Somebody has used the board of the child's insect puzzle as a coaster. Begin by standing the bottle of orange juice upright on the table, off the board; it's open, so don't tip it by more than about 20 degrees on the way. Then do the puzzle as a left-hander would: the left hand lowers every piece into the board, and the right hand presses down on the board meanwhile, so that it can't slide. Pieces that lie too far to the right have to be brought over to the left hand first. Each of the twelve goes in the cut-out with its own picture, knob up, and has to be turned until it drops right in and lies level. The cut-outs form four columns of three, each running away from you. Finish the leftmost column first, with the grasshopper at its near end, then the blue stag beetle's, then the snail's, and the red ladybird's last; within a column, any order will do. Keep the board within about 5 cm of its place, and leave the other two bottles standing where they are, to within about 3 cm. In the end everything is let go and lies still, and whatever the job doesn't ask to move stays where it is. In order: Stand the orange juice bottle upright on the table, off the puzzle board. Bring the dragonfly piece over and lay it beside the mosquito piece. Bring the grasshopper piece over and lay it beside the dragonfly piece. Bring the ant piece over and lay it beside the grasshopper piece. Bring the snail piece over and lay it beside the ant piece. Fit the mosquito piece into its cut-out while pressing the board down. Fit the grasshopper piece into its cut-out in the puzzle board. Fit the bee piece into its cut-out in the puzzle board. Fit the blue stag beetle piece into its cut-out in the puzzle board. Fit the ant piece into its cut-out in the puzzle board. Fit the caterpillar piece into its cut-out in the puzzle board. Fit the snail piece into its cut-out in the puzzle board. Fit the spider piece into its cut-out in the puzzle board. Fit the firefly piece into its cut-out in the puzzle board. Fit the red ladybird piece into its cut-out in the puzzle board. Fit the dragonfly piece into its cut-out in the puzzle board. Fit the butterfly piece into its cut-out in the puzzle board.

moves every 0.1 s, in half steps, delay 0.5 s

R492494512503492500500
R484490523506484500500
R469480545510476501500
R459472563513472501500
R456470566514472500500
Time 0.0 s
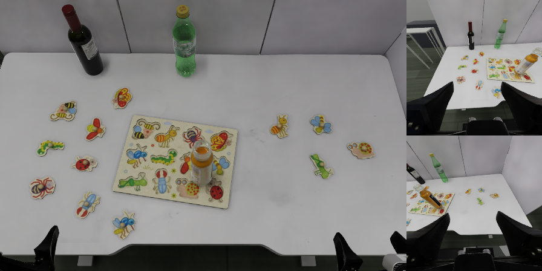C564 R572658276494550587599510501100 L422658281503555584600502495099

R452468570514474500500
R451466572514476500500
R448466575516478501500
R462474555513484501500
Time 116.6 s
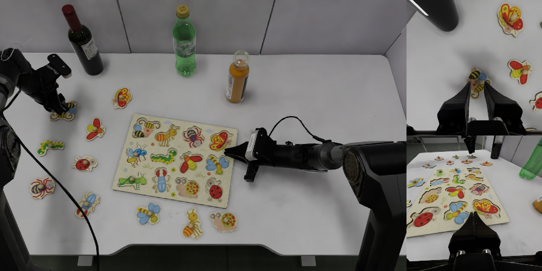C564 R516713339416547526529500596000 L403710373513598512568500427027

R508516497497502494500
R508516497497502494500
R508514497497502494500 L503518497
R508514497497502494500 L503532494
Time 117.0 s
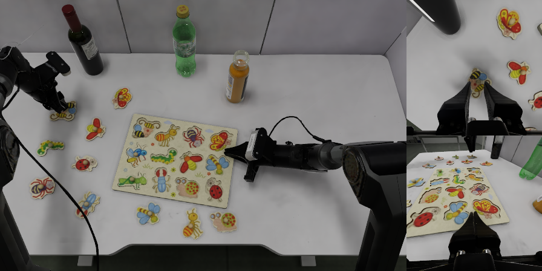C564 R516713339416547526529500596000 L403708374513598513568501427027

R508516497497502494500 L504542496
R508514497497502494500 L503544497
R510514498497502494500 L501538501
R508516497497502494500 L503536500
R508516497497502494500 L504528498
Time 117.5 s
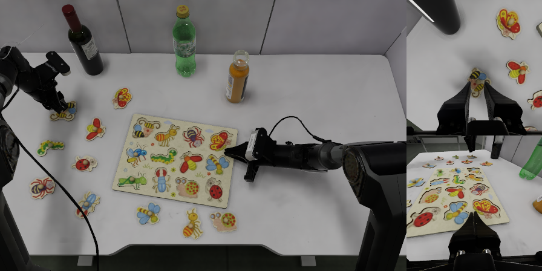C564 R516713339416547526529500596000 L403708373514598513568500427027

R508516497497502494500 L503522497
R508514497497502494500 L503520497
R508514497497502494500 L503520497
R508514497497502494500 L503520497
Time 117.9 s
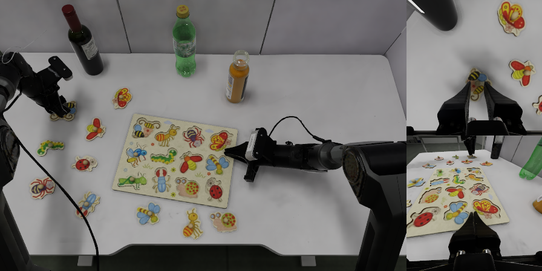C564 R516713339416547526529500596000 L403712373514598514568501427027

R510516498497502494500 L503518497
R508514497497502494500 L503516497499500499492
R508516497497502494500 L503508500499500499492
R508516497497502494500 L501504501500500500476
R508514500497502494500 L500504500500500500480
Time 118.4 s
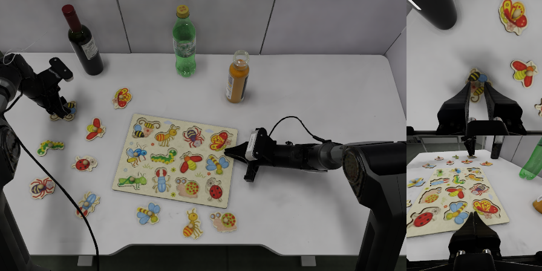C564 R516713339416547526529500596000 L403713373514598514568501427027

R508514497497502494500 L499486499499500501490
R508514497497502494500 L499466499499500501490
R507516498497502494500 L498442496499500501490
R508516497497502494500 L497420497
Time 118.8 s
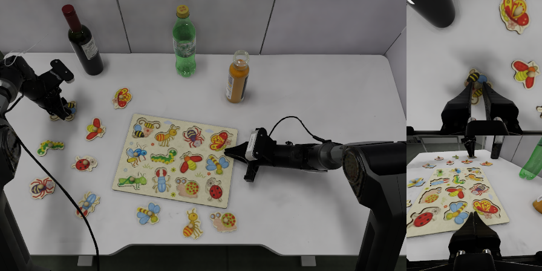C564 R516713339416547526529500596000 L404714373514598513568500427016

R508514497497502494500 L496408499503500503490
R508514497497502494500 L497408500506498503490
R508516497497502494500 L497432500497454494490
R510516498497502494500 L496456499488410486490
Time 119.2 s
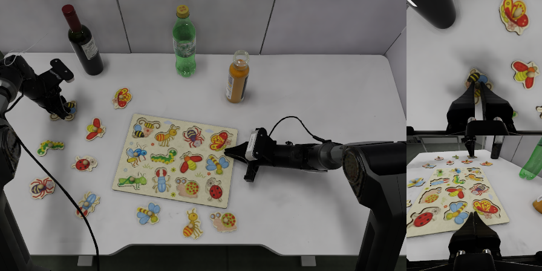C564 R516713339416547526529500596000 L404714373514598513568500427011

R508514497497502494500 L496472499484376479490
R508514497497502494500 L496476499482364478490
R508516497497502494500 L497476500480360478490
R508516497497502494500 L497478500480358478490
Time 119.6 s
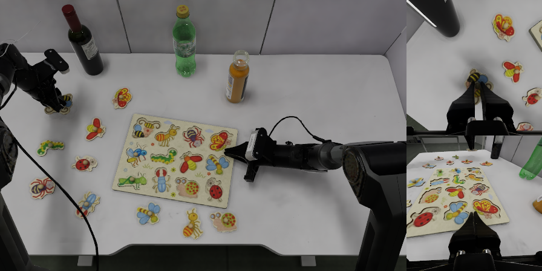C564 R516713339416547526529500596000 L404704373515598514570500428011

R508514497497502494500 L497478500480358478490
R508514497497502494500 L494480500480360478490
R510516498497502494500 L496480496486400489490
R508516497497502494500 L497480492490440499490
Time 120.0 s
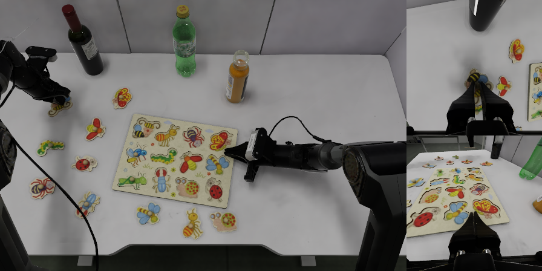C564 R516713339416547526529500596000 L404702373516598513598487484011

R508514497497502494500 L499480477492464512490
R508514497497502494500 L502480466492466517490
R508514497497502494500 L503480462492462523490
R508516497497502494500 L501480465496460524490
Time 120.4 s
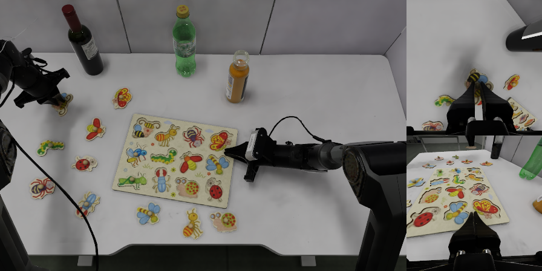C564 R516713339416547526529500596000 L404702373516598513578479559011

R508516497497502494500 L499482466499460527490
R508514497497502494500 L499484466501460525490
R508514497497502494500 L498500468502460527490
R508516497497502494500 L498514468502460527490
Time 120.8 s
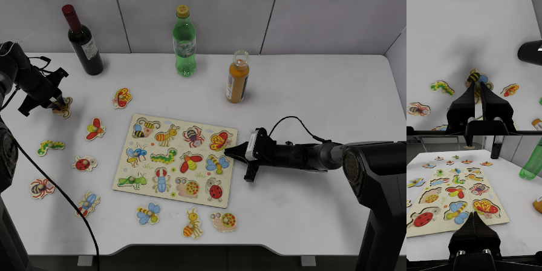C564 R516713339416547526529500596000 L404702369510599509561487578011

R508516497497502494500 L498526479505470521490
R508514497497502494500 L496528490506480514490
R508514497497502494500 L494524500507490510490
R508516497497502494500 L494520503506494508490
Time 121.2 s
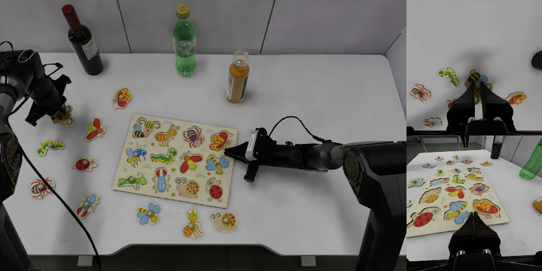C564 R516713339416547526529500596000 L405702362495600505544498590011

R508516497497502494500 L496520502503496506490
R507514498497502494500 L497516500
R508514497497502494500 L497514503
R508516497497502494500 L497512503
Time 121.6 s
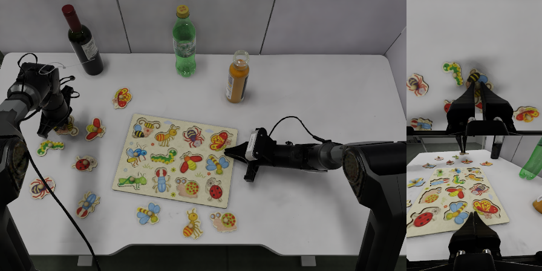C564 R516713339416547526529500596000 L405708358485599503530502595011

R508516497497502494500 L497512503
R508514497497502494500 L497512503
R508514497497502494500 L497506503
R508516497497502494500 L496502502
